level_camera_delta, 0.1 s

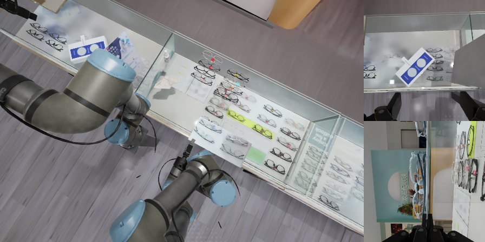R 65 999 43, 47 0 88, 0 100 1, 2. L -568 551 490, 17 94 30, 87 0 -49, 88. Camera 1207, 0 99 16, 100 0 0

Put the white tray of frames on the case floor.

R484501508499501501498 L500500500500500500500
